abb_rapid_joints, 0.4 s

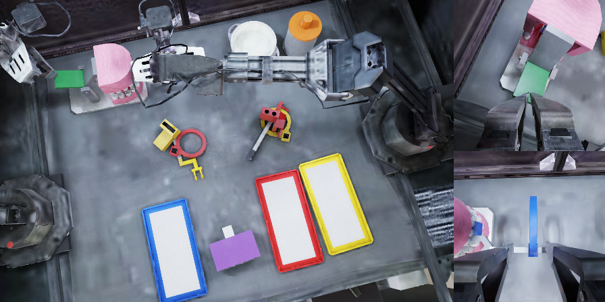R joints -17 42 -38 -29 77 79, 259 58 119, 50 2 -86, -1 -100 -3, 35. L joints 79 -4 28 -27 63 64, 300 325 129, 0 -42 -91, -90 -40 18, 0. Camera -159 20 887, 24 -5 -97, -23 -97 -1
T_ROB_R: MoveAbsJ [-16.7,41.6,-38.5,-29.3,77.3,79.5], vmax, fine, tool0;
T_ROB_R: g_MoveTo 34.6;
T_ROB_L: MoveAbsJ [79.0,-4.1,28.4,-27.0,63.1,64.3], vmax, fine, tool0;
T_ROB_L: g_MoveTo 0.0;

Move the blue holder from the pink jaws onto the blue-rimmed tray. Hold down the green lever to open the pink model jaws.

T_ROB_R: MoveAbsJ [-16.9,42.5,-37.3,-29.2,76.7,79.6], vmax, fine, tool0;
T_ROB_R: g_MoveTo 34.4;
T_ROB_L: MoveAbsJ [79.0,-3.9,28.9,-27.1,63.0,64.4], vmax, fine, tool0;
